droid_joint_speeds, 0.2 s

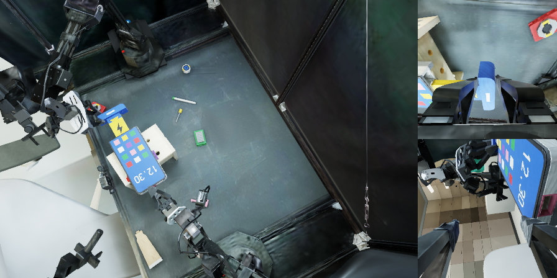R joints 34 -25 69 28 -43 73, -148 -140 216, -28 96 -9, -2 -10 -100, 59. L joints -47 13 0 14 92 36, -221 185 159, 34 -2 -94, -6 100 -5, 24. Camera -40 -298 1037, 13 27 -95, 90 -44 0

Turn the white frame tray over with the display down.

[0.47, 0.53, 0.16, 0.52, -0.91, 0.14, 0.00, 0.00, 0.00, 0.00, 0.00, 0.00, 0.00, 1.00]
